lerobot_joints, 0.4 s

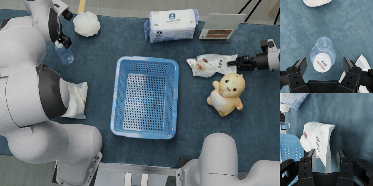R joints 96 -79 -117 -105 -19 111 -68, 510 -328 41, -12 85 -51, 9 -50 -86, 38. L joints 12 -6 10 -146 2 140 -1, 410 417 179, -1 0 -100, -39 -92 0, 65. Camera -67 -15 1288, 28 5 -96, 20 -98 0
{"right_j1.pos": 95.5, "right_j2.pos": -78.6, "right_j3.pos": -116.9, "right_j4.pos": -105.0, "right_j5.pos": -19.1, "right_j6.pos": 111.2, "right_j7.pos": -67.7, "right_grip.pos": 45, "left_j1.pos": 12.3, "left_j2.pos": -6.4, "left_j3.pos": 9.8, "left_j4.pos": -146.5, "left_j5.pos": 1.7, "left_j6.pos": 139.7, "left_j7.pos": -1.3, "left_grip.pos": 76}

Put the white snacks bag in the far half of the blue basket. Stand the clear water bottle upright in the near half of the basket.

{"right_j1.pos": 95.7, "right_j2.pos": -78.5, "right_j3.pos": -117.0, "right_j4.pos": -104.9, "right_j5.pos": -18.9, "right_j6.pos": 111.2, "right_j7.pos": -67.8, "right_grip.pos": 45, "left_j1.pos": 12.6, "left_j2.pos": -5.3, "left_j3.pos": 9.8, "left_j4.pos": -146.1, "left_j5.pos": 1.2, "left_j6.pos": 140.7, "left_j7.pos": 0.1, "left_grip.pos": 76}
